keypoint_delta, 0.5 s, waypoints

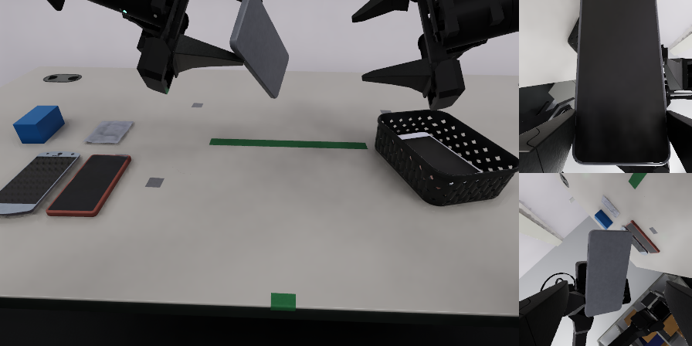R 136 105 419, -93 32 17, 13 72 -68, 79. L -18 80 386, 95 32 -4, 28 -74 62, 70. Camera 302, 0 59 81, 100 -1 0

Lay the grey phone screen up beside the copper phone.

R530477543498598413609583460 L474512465466610499411582558
